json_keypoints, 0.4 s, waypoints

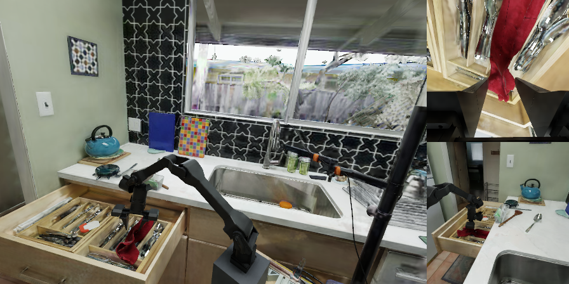R 462 135 -64, 0 22 -98, -68 -72 -16, 48. Camera -194 474 554, 58 -76 -28, -77 -63 9
{"arm": {"points": [461.8, 108.9, 53.4, 485.2, 159.2, -58.3, 439.2, 110.8, -69.2]}}

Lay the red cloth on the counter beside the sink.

{"arm": {"points": [465.5, 114.0, 19.3, 484.7, 168.5, -91.2, 439.2, 119.5, -102.5]}}
